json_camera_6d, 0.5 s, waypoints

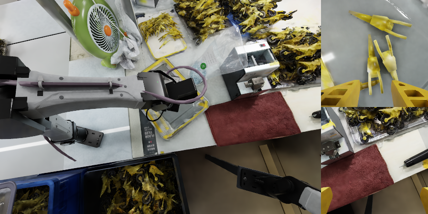R 495 -37 220, 18 -21 96, 97 20 -14, 94. L 36 -25 510, 19 -3 98, 96 20 -18, 32. Camera 540, -7 -26 -96
{"right": {"position": [0.495, -0.037, 0.220], "rotation": [0.167, -0.957, -0.238, 0.970, 0.203, -0.137], "gripper": 0.094}, "left": {"position": [0.036, -0.025, 0.510], "rotation": [0.195, -0.979, -0.062, 0.963, 0.203, -0.178], "gripper": 0.032}}

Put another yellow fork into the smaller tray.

{"right": {"position": [0.495, -0.037, 0.219], "rotation": [0.166, -0.957, -0.240, 0.970, 0.202, -0.137], "gripper": 0.094}, "left": {"position": [0.034, -0.015, 0.500], "rotation": [0.159, -0.983, -0.094, 0.966, 0.174, -0.190], "gripper": 0.033}}
